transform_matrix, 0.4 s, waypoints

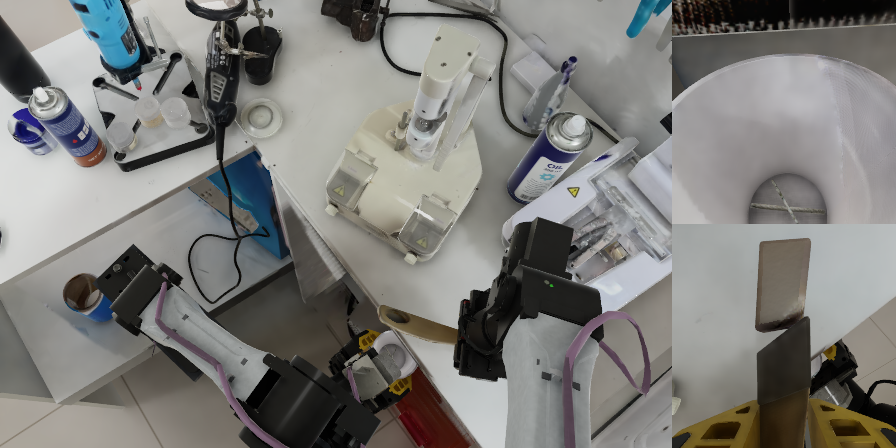R 228 -121 100, -4 8 -100, -86 -51 -1, 22. L 178 -58 -87, 93 -23 -28, -24 -97 -2, 59. Camera 40 -62 829, 26 22 -94, 65 -76 0
right matrix: 0.514 -0.857 -0.036 0.228 -0.853 -0.515 0.081 -0.121 -0.088 -0.011 -0.996 0.100; gripper: 0.022
left matrix: 0.271 -0.243 0.931 0.178 -0.091 -0.970 -0.227 -0.058 0.958 -0.023 -0.285 -0.087; gripper: 0.059

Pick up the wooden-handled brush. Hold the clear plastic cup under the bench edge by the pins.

right matrix: 0.497 -0.867 0.023 0.247 -0.867 -0.497 0.031 -0.140 -0.015 -0.035 -0.999 0.104; gripper: 0.000
left matrix: 0.275 -0.236 0.932 0.179 -0.077 -0.972 -0.223 -0.057 0.958 -0.011 -0.285 -0.086
